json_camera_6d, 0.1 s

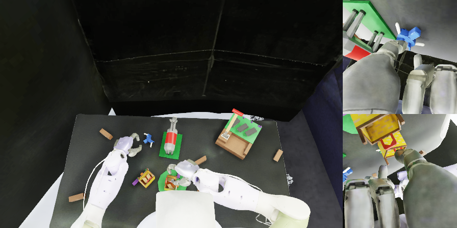R 2 301 1151, -51 50 70, 28 87 -41, 27, tips -40 -85 194, -37 -117 193, -18 -81 94, 4 -77 91, 19 -89 78. L -176 157 1293, 46 14 88, -39 -86 34, 26, tips -43 84 194, -40 117 193, -19 77 97, 5 76 97, 19 85 80. Camera 1285, 1 -48 -88
{"right": {"position": [0.002, 0.301, 1.151], "rotation": [0.812, 0.012, 0.584, 0.282, 0.868, -0.410], "gripper": 0.027, "thumb": [-0.040, -0.085, 0.194], "index": [-0.037, -0.117, 0.193], "middle": [-0.018, -0.081, 0.094], "ring": [0.004, -0.077, 0.091], "little": [0.019, -0.089, 0.078]}, "left": {"position": [-0.176, 0.157, 1.293], "rotation": [-0.802, 0.493, 0.338, -0.385, -0.859, 0.338], "gripper": 0.026, "thumb": [-0.043, 0.084, 0.194], "index": [-0.040, 0.117, 0.193], "middle": [-0.019, 0.077, 0.097], "ring": [0.005, 0.076, 0.097], "little": [0.019, 0.085, 0.080]}}

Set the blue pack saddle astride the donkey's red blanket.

{"right": {"position": [0.002, 0.301, 1.150], "rotation": [0.811, 0.012, 0.584, 0.282, 0.868, -0.409], "gripper": 0.029, "thumb": [-0.040, -0.085, 0.194], "index": [-0.037, -0.117, 0.193], "middle": [-0.018, -0.081, 0.094], "ring": [0.004, -0.077, 0.091], "little": [0.019, -0.089, 0.078]}, "left": {"position": [-0.169, 0.151, 1.321], "rotation": [-0.714, 0.629, 0.308, -0.514, -0.770, 0.378], "gripper": 0.028, "thumb": [-0.043, 0.084, 0.194], "index": [-0.040, 0.117, 0.193], "middle": [-0.019, 0.077, 0.097], "ring": [0.005, 0.076, 0.097], "little": [0.019, 0.085, 0.080]}}
